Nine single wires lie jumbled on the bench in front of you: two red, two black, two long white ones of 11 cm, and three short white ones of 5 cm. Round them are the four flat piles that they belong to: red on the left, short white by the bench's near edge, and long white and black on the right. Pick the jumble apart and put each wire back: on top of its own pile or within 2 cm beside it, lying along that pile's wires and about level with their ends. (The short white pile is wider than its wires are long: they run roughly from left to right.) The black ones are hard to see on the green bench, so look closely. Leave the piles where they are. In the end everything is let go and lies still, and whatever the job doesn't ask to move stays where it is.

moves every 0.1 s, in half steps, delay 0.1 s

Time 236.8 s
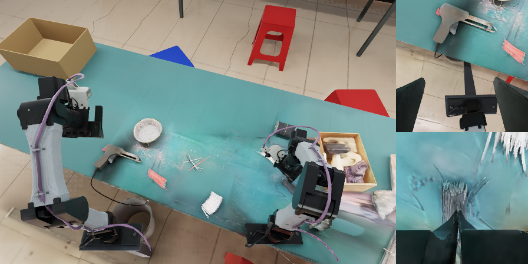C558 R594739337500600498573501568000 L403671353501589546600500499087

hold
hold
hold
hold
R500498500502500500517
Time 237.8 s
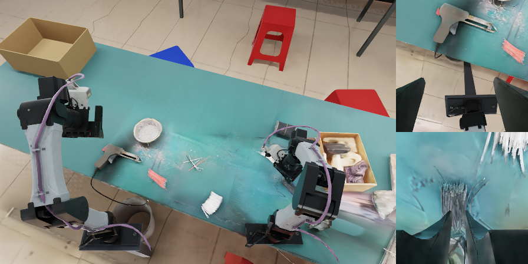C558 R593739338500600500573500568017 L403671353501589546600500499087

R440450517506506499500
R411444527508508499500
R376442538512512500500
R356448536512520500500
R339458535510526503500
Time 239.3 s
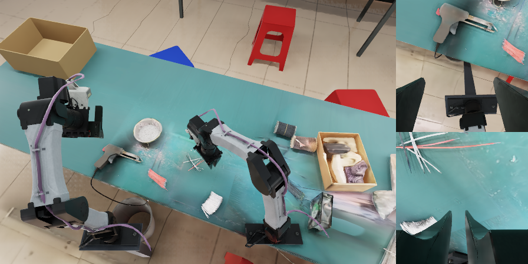C558 R508733351496600503581501558017 L403671353501589546600500499087

R405514513503518504500
R439508509502514502500
R457504508502510502500
R475496506502506502500
R482492504
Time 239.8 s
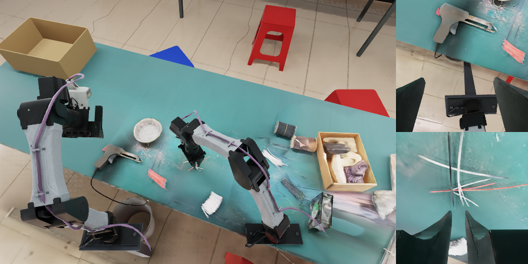C558 R493738353495600503586502552017 L403671353501589546600500499087

R486490502
R488490502
R488492502
R488492502
R490494501
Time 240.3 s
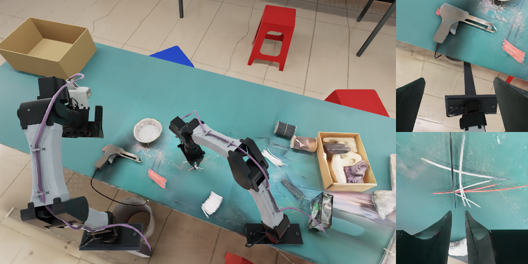C558 R492737354495600504586503551017 L403671353501589546600500499087

R496496501
hold
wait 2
R503508495500498498500
R505514489497496494500
R510524484493496491500
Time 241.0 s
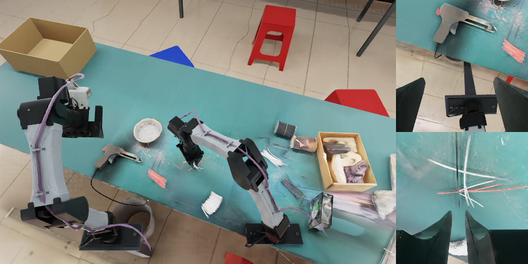C558 R491736353494600504586503551017 L403671353501589546600500499087

R512534482492494489500
R510530488495496491500
R511524492495496495500
R509516495497498494500
R509514495
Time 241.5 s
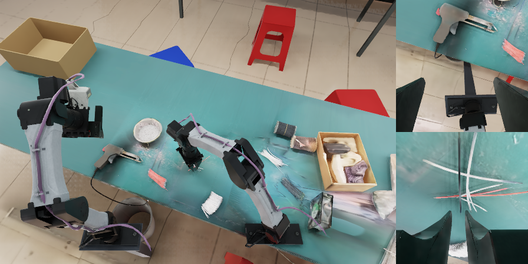C558 R492741351499600500586501552017 L403671353501589546600500499087

R510512497
R510508497
R508506497
R510506497
R508506497
R508506497
R510506497
R508506497
R508504497
R504502499
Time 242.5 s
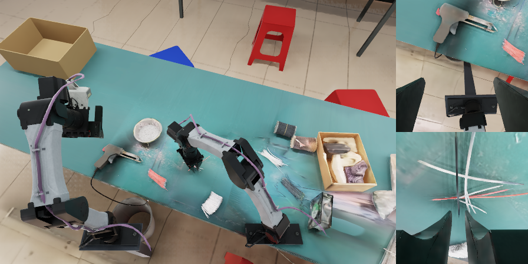C558 R493742351500600499586500552017 L403671353501589546600500499087

hold
hold
hold
R500500500500500500484
R500500500500500500484
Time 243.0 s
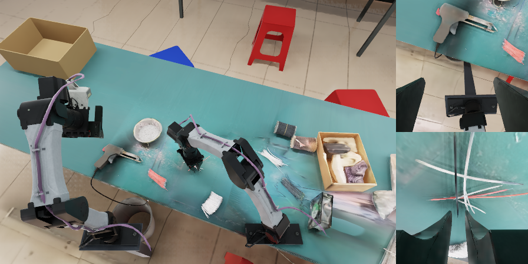C558 R493743350501600499585500552011 L403671353501589546600500499087

R500500500500500500494
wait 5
R498492500500500502500
R498486502503500504500
R495474505505500507500
R493462507507500509500
R505450505508500511500
R517440508510500513500
R512442510512500514500
